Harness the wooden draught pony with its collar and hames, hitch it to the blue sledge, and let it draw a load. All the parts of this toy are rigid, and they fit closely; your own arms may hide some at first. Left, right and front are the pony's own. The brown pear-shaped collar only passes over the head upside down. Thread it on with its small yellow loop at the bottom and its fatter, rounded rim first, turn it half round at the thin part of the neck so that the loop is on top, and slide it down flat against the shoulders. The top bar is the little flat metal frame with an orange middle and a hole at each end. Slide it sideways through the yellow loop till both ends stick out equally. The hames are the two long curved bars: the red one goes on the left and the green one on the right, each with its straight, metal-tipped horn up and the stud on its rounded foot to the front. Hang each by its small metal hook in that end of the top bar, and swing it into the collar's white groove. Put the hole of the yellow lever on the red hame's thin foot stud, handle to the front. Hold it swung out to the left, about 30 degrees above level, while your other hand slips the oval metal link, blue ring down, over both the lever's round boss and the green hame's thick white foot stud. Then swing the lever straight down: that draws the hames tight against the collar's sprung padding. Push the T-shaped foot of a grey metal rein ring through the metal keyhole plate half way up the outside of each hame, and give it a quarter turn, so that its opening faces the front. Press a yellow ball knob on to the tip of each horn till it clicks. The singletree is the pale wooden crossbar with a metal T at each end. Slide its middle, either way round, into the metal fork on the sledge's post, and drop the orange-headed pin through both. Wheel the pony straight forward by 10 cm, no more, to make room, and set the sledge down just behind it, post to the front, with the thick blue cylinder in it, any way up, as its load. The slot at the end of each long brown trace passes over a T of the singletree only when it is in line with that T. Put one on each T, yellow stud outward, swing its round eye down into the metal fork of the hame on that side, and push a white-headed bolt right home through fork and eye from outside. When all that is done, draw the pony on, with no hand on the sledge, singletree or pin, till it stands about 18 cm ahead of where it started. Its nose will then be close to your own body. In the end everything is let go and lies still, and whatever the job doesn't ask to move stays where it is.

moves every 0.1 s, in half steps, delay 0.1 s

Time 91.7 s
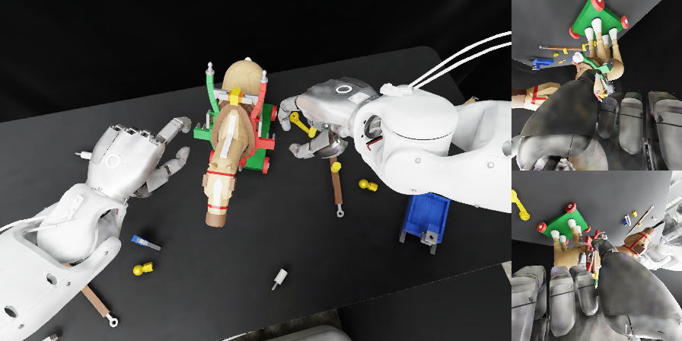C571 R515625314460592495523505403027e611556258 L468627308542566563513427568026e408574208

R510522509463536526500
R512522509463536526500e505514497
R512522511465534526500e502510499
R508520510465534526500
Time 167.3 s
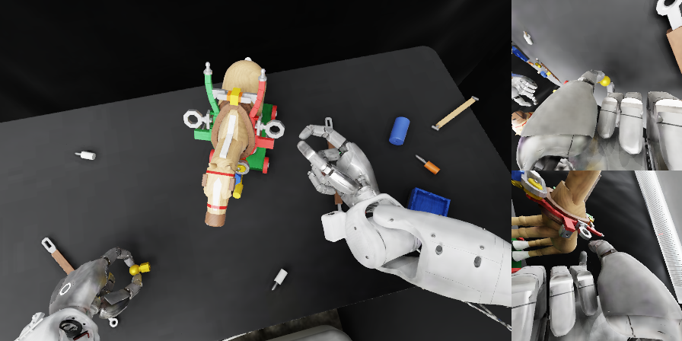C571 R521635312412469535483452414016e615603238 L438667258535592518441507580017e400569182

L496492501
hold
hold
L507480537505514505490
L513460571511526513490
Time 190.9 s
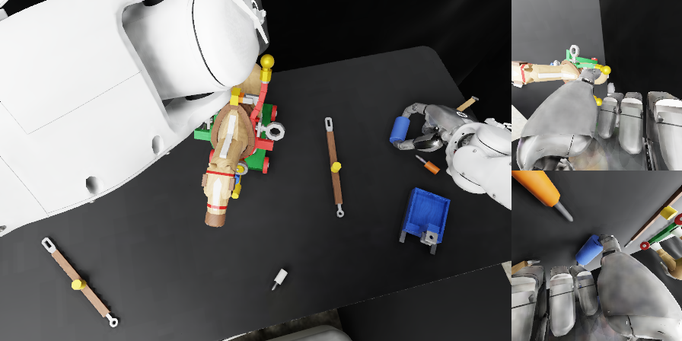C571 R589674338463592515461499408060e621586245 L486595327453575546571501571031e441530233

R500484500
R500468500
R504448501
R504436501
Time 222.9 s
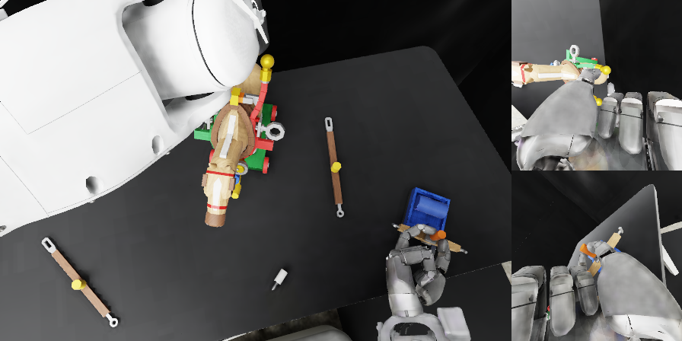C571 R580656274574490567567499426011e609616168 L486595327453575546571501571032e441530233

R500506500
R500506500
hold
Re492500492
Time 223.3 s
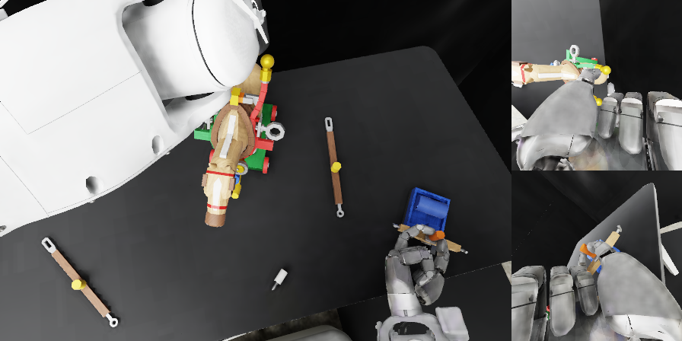C571 R580657274574490567567499426011e609617168 L486595327453575546571501571032e441530233

Re492500492
hold
hold
hold
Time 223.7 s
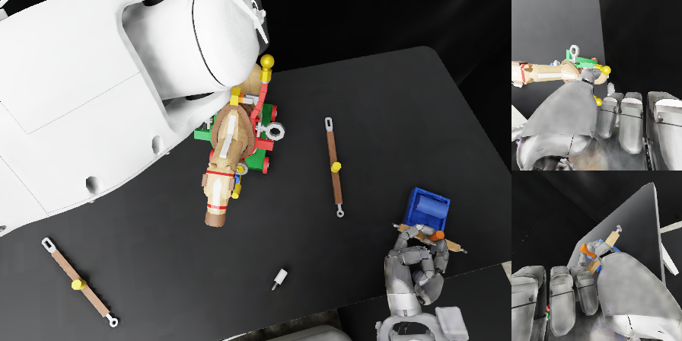C571 R580657274574490567567499426011e608617168 L486595327453575546571501571032e441530233

R500500500500498500516
R500500500500498500516
R500500500500500500511
hold
hold
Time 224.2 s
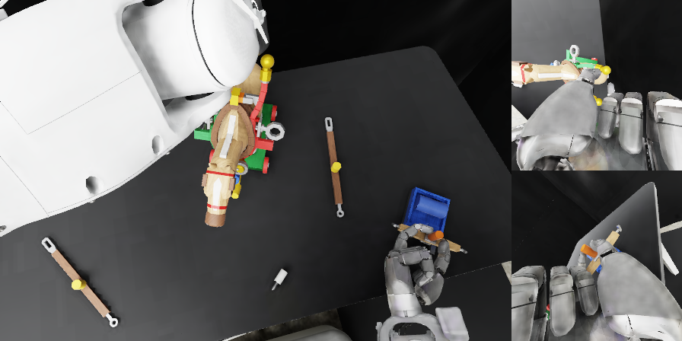C571 R580657274573490567568499426022e608616167 L486595327453575546571501571032e441530233

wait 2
R495488495
R488474489
R484464483
R480454481
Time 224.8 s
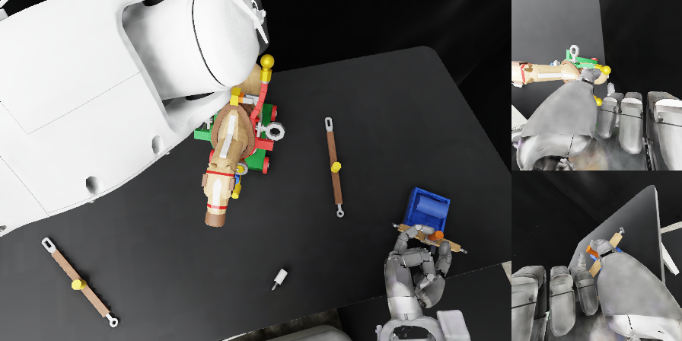C571 R578653272573490567568499426022e609615166 L486595327453575546571501571032e441530233

R489474487
R499496496e492498490
Re492500492
hold
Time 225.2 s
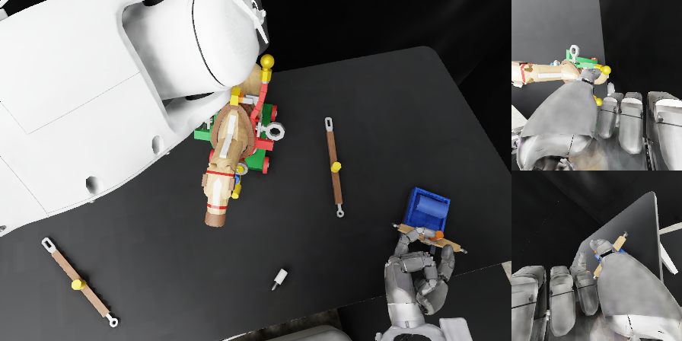C571 R577648270573490567568499426022e609614164 L486595327453575546571501571032e440530233

hold
hold
R473490518506486483510 L499474489497496481500
R446482534511472464510 L497448481493494461500
R438480540513468456505 L483444479495494455500
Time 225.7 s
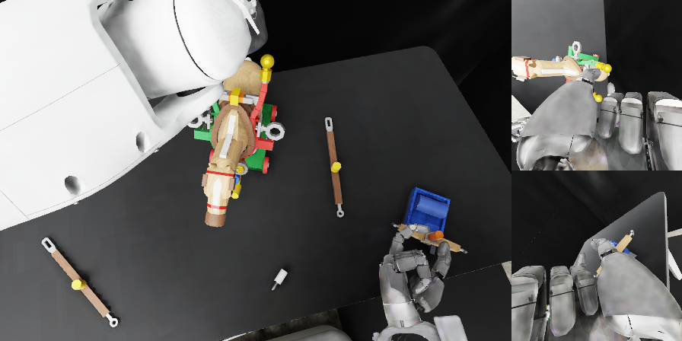C571 R572647272566481572573494432029e610615166 L486591326461581544569495572032e437530231

R439480538513470456500 L475450475493492455500
R439482538516472454500 L483472485496494474500
R437482536516474452500 L495492497
R438484534516476452500
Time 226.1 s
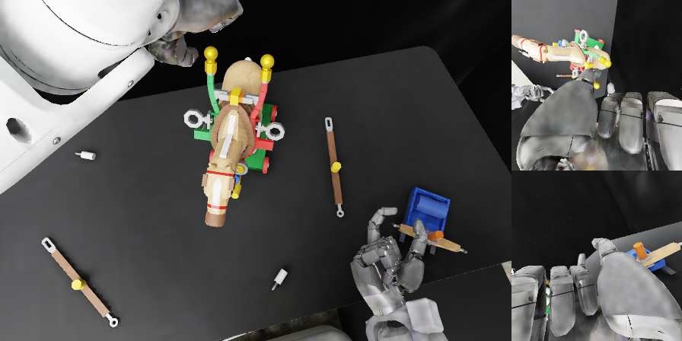C571 R558645279537454581581474448031e612618176 L483583322479590539563481575032e428531225

R440486534516478452500
R440486532518478453500
R441488530519480451500
R441490530519482449500
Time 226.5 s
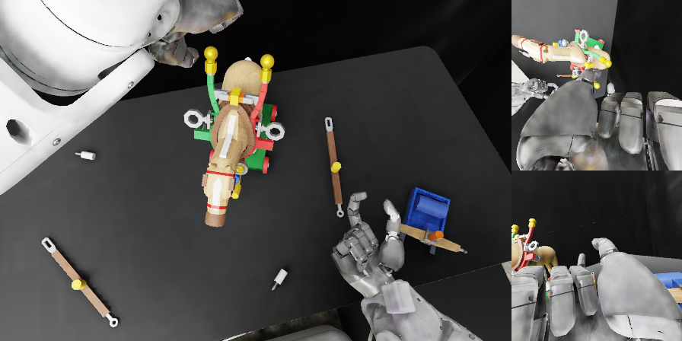C571 R545644285502436577575450457031e612620186 L483583322480590539563481575032e428531225

R443492531520484452500
R443494529522484452500
R444494527522486452500
R448496528524488453500
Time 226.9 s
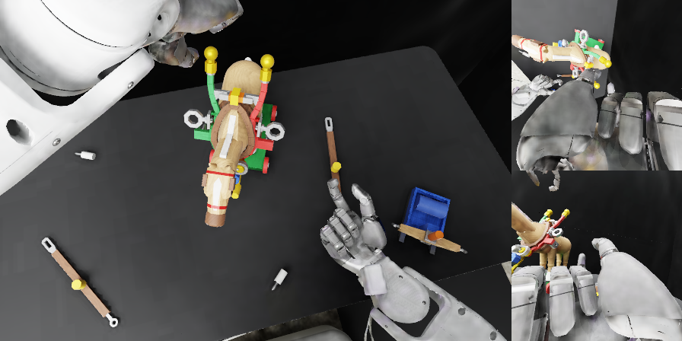C571 R533644291467431564558432456031e612622196 L483583322480590540563481575032e428531225

R449498529525486451500e503494561
R451500529525488451500e503492561
R455500530528490453500
R458504529528490453500
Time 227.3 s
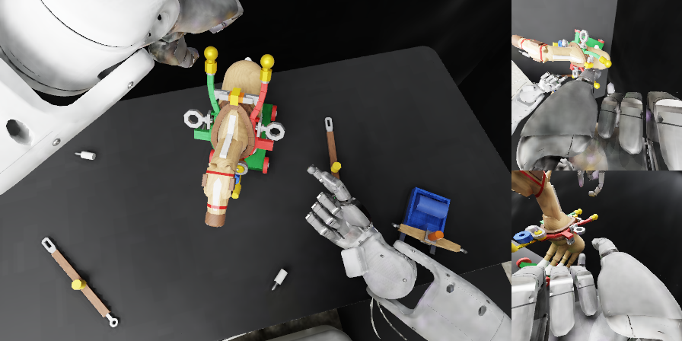C571 R524645298436439546535423447031e612621208 L483583322480590540563481575032e428531225

R460508527529490452500
R464510528529490452500
R468512529528490453500
R472516530530490454500
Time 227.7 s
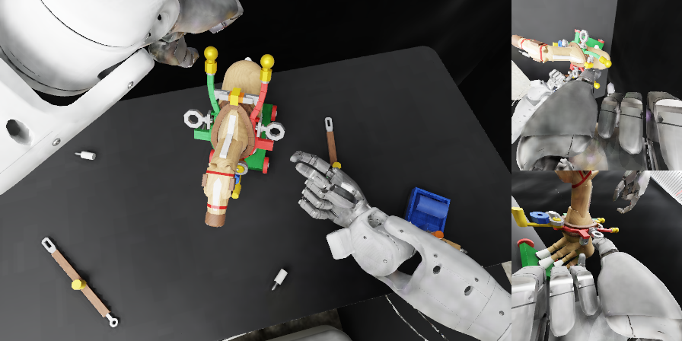C571 R517648304414459529512428432031e610619218 L483583322480590540563481575032e428531225

R476516531532490456500
R478518531532490454500
R481520532532490454500
R483520535532490456500
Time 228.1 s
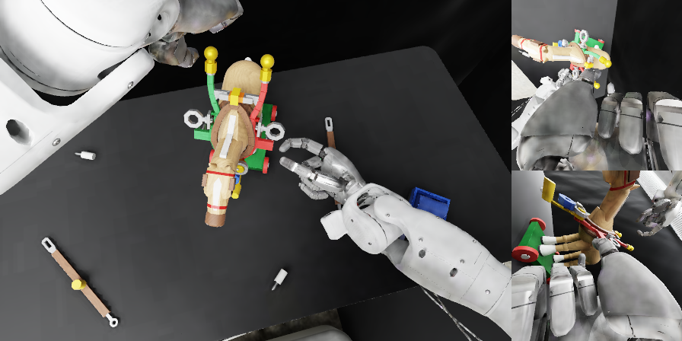C571 R514652312402487514495445417031e608616229 L483583322480590540563481575032e428531225

R483518535532488456500
R481518532532488456500e485472552
R483518533534488457500e481470551
R483514535534486457500
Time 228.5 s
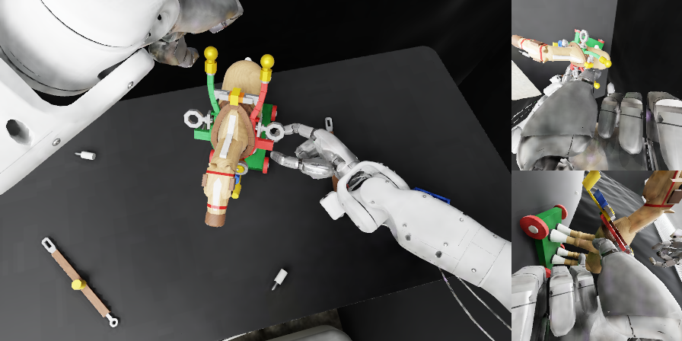C571 R511655320402518506489469405031e605611239 L483583322480590540563481575032e428531225

R481516532534484457500
R480514530533482459500
R479514526531484460500
R486506515518492478500
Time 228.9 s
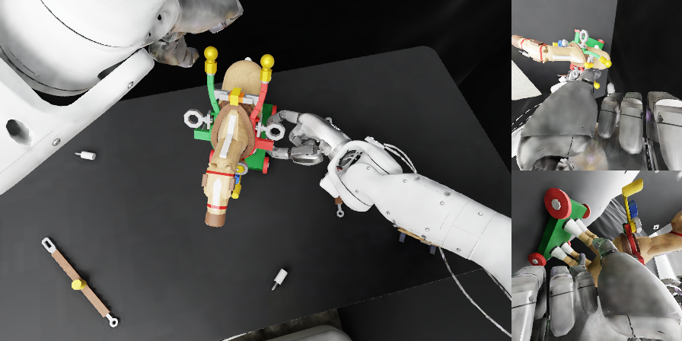C571 R508658327413548503495497400031e600606247 L483583322480590540563481575032e428531225

R495498505505498497500
hold
hold
hold
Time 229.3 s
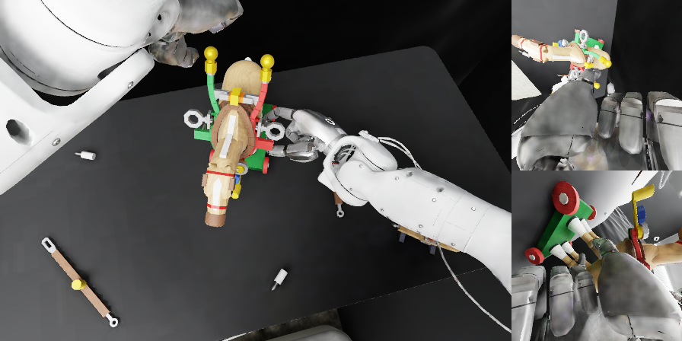C571 R506658328415553503497502400031e598605249 L483583322480590540563481575032e428531225

R492502500
R486508499
R486510499
R488508499
R488506499
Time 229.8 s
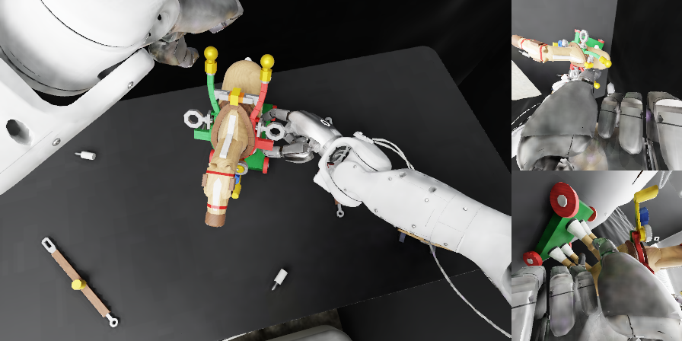C571 R504659328415553503497502400031e595606249 L483583322480590540563481575032e428531225

R488506499
R490506499
R492506500
R492506500
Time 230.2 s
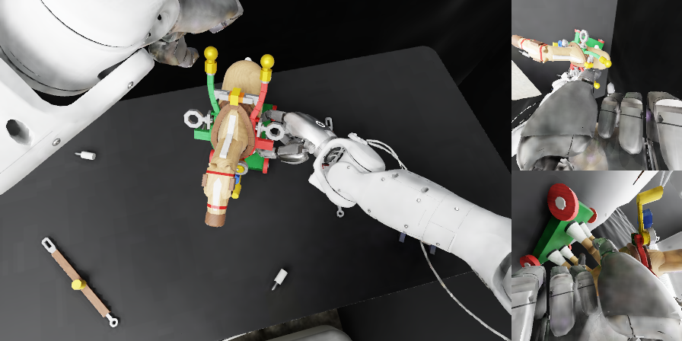C571 R502661328415553503497502400031e593606249 L483583322480590540563481575032e428531225

R492504498
R492504498
R494506500
R494504500
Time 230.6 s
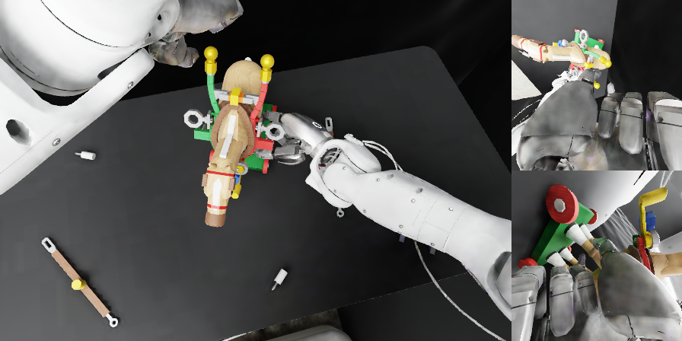C571 R501662328415553503497502400032e592607250 L483583322480590540563481575032e428531225

R494504499
R496502499
R496502499
R494504499
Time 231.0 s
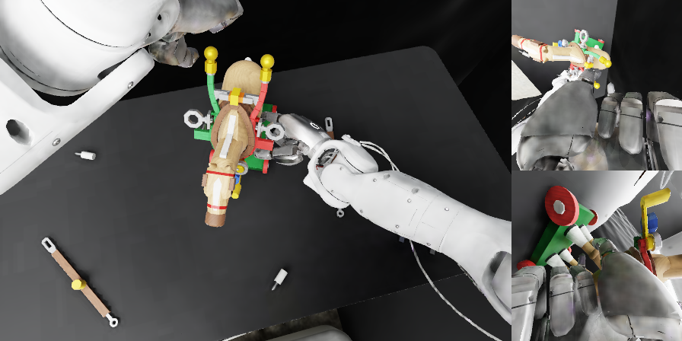C571 R500662328415553503497502400032e590607250 L483583322480590540563481575032e428531225

R492504500
R494504500
R494504499
R494504499
